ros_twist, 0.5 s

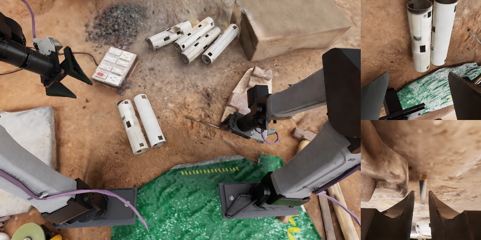R 259 -197 34, 9 20 -98, -92 39 0, 18. L 357 313 210, 15 -43 -89, 31 -84 45, 78. Camera 52 1 661, 36 -3 -93, -5 -100 1

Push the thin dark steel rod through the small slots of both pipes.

right_twist: {linear: {x: 0.001, y: -0.001, z: -0.002}, angular: {x: 0.00, y: 0.00, z: 0.00}}
right_gripper: {position: 0.018}
left_twist: {linear: {x: 0.000, y: 0.000, z: 0.000}, angular: {x: 0.00, y: 0.00, z: 0.00}}
left_gripper: {position: 0.079}
